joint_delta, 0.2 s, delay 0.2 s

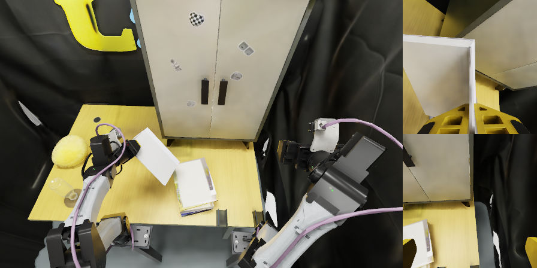R joints -41 58 102 -86 -33 -25, 188 -305 619, 83 -1 -56, -1 -100 0, 94. L joints 13 58 31 -7 31 -33, 316 245 365, 81 -34 -49, 12 -71 70, 2. Camera -140 -31 1123, 57 2 -82, 5 -100 2

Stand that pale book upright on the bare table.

L573533522621525531498
